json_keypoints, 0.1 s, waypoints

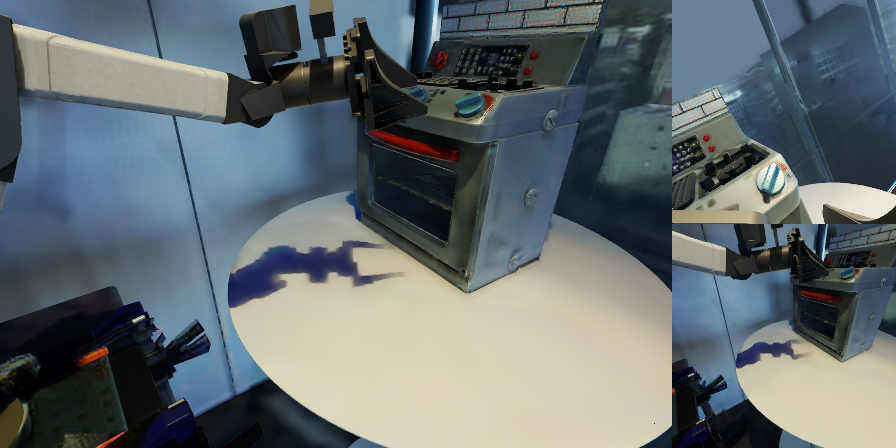R 610 -95 369, 75 -65 13, -56 -73 -39, 73. Camera 194 -433 434, 55 70 -46, 78 -63 -2
{"arm": {"points": [519.7, -17.5, 353.4, 635.7, -61.4, 387.4, 583.6, -129.2, 351.2]}}

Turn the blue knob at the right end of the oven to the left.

{"arm": {"points": [524.8, -15.5, 343.6, 640.8, -60.5, 376.6, 588.0, -127.5, 339.9]}}
